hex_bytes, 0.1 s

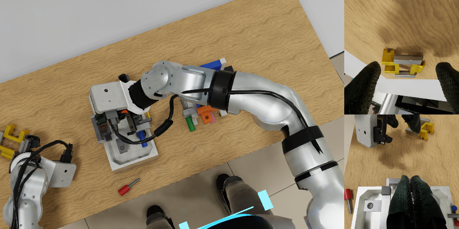R -137 800 206, -75 61 -26, -33 1 94, 0. L -301 871 148, -36 83 44, -34 32 -88, 65. Camera 951, 0 97 26, 100 0 0

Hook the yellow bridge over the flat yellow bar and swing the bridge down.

800800800800800800FFF8028068227F78018041DD
